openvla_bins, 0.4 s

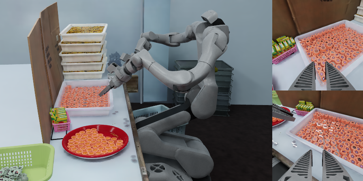R -129 -44 2155, -55 83 -10, -56 -28 78, 33. L -205 18 1949, -65 55 53, 43 -31 85, 33. Camera 833, 0 -94 -34

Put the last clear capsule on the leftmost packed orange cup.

done
